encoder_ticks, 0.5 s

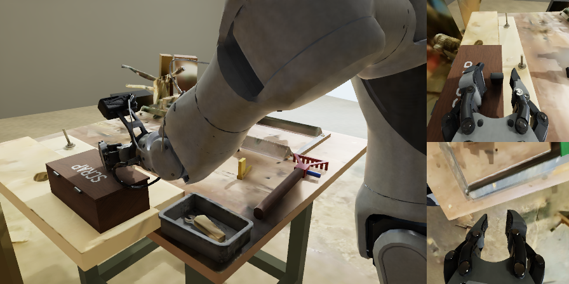R joints -115 62 73 -81 -23 -57 -31, 439 -394 199, 12 41 -91, 96 -28 0, 34. L joints 15 5 16 -111 0 16 25, 457 467 145, 96 2 -27, 2 -100 0, 44. Camera -155 789 427, 64 -67 -37, -73 -69 0
736,2757,2882,1125,1785,1396,1701,34,2224,2106,2234,781,2048,2228,2338,44

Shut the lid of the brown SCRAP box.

736,2757,2882,1125,1785,1396,1701,34,2188,2280,2140,638,2061,2203,2195,70
